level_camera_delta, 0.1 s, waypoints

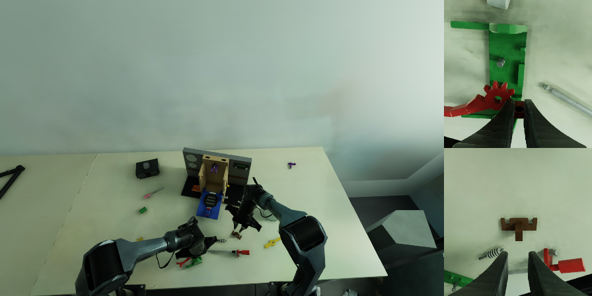R 82 864 297, -20 94 -27, 82 1 -57, 18. L -88 883 205, 0 100 0, 92 0 38, 11. Camera 936, 1 75 66, 100 -1 0

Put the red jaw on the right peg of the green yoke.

R500501500499499500501 L500509500500500500489
